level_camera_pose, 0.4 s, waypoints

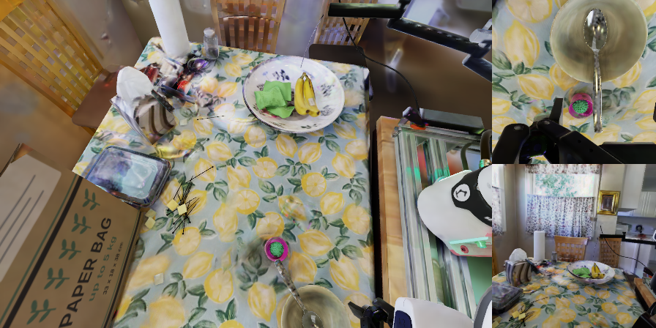R 139 448 -67, -12 97 20, -85 1 -53, 88. Camera 638, 0 89 45, 100 -1 0
R535612233488597520415501447088

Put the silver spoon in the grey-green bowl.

done
